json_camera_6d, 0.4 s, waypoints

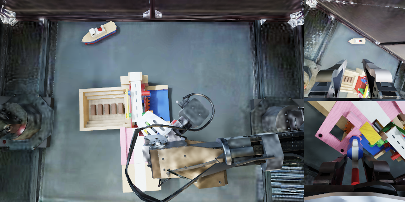R 42 87 492, 15 -5 99, -72 -69 8, 30. L -359 -161 325, 25 -33 91, 82 -43 -38, 32. Camera 699, 0 -12 -99
{"right": {"position": [0.042, 0.087, 0.492], "rotation": [-0.678, 0.722, 0.137, -0.719, -0.691, 0.079], "gripper": 0.030}, "left": {"position": [-0.359, -0.161, 0.325], "rotation": [-0.520, -0.838, -0.164, 0.817, -0.433, -0.380], "gripper": 0.032}}

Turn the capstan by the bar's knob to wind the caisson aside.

{"right": {"position": [0.044, 0.083, 0.491], "rotation": [-0.683, 0.715, 0.147, -0.712, -0.697, 0.084], "gripper": 0.032}, "left": {"position": [-0.359, -0.161, 0.326], "rotation": [-0.521, -0.838, -0.163, 0.818, -0.434, -0.378], "gripper": 0.032}}
